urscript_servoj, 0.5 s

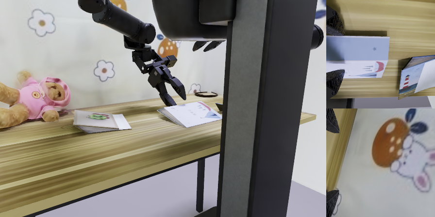R joints 18 -6 -27 -152 18 70 60, 381 -323 226, 78 25 -57, 29 -96 -3, 92. L joints -69 3 -102 -71 60 62 -54, 205 -91 41, -69 -25 -68, -70 -1 71, 57. Camera -481 440 240, 81 -53 -24, -55 -83 0
servoj([0.3147, -0.1075, -0.4680, -2.6614, 0.3078, 1.2187, 1.0500]) # right
rq_move(0) # right
servoj([-1.2010, 0.0485, -1.7775, -1.2339, 1.0490, 1.0812, -0.9460]) # left
rq_move(97) # left

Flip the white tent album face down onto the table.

servoj([-1.3006, 0.0722, -1.6908, -1.2929, 1.0178, 1.1934, -1.0370]) # left
rq_move(96) # left
